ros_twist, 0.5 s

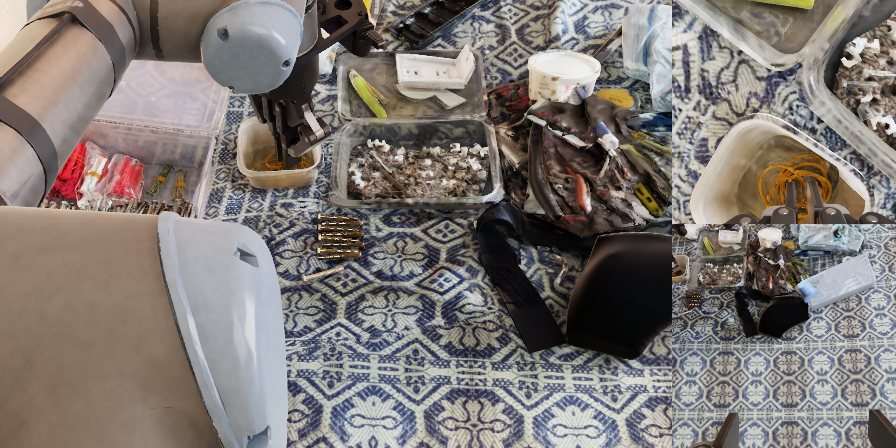R 375 -305 470, 47 1 -88, 1 -100 -1, 88. L 842 75 25, 0 0 -100, -77 -64 0, 11. Camera 158 -8 769, 62 3 -79, 3 -100 -1

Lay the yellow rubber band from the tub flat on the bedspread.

right_twist: {linear: {x: 0.000, y: 0.000, z: 0.000}, angular: {x: 0.00, y: 0.00, z: 0.00}}
right_gripper: {position: 0.088}
left_twist: {linear: {x: 0.000, y: 0.000, z: -0.010}, angular: {x: 0.00, y: 0.00, z: 0.00}}
left_gripper: {position: 0.011}
